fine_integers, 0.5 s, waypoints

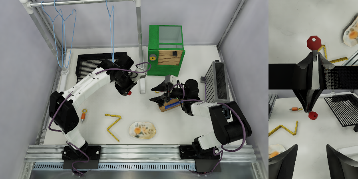R 265 -73 170, 17 99 -1, 99 -17 -1, 55. L 276 68 167, 14 -31 -94, -86 -51 4, 11. Camera -174 -13 980, 50 4 -87, 0 -100 -4
26461,-7341,17018,-13466,-11239,-13131,5550,27648,6831,16680,25351,-14257,4135,1087

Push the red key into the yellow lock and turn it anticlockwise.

26463,-7343,17018,-13467,-11238,-13131,5592,27677,3266,18172,19745,-18870,4714,0
